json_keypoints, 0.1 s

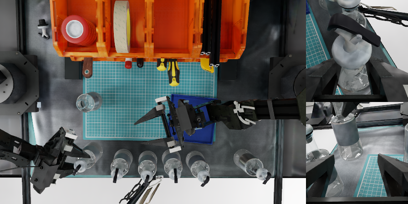R -131 31 154, -29 95 -7, 94 28 -20, 51. L -216 192 160, -34 -76 -56, -91 41 -1, 26. Camera -1 4 866, -7 0 -100, 1 -100 0
{"right": {"points": [-96.1, -83.3, 162.9, -164.9, 21.2, 160.9, -98.0, 40.8, 147.0]}, "left": {"points": [-175.7, 283.0, 227.1, -237.2, 201.5, 160.0, -195.7, 182.7, 160.4]}}

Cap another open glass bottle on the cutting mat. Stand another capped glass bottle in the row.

{"right": {"points": [-87.6, -60.2, 180.5, -161.7, 40.4, 170.3, -94.5, 62.3, 154.9]}, "left": {"points": [-188.3, 279.9, 224.9, -247.3, 196.3, 160.1, -217.7, 181.7, 160.4]}}
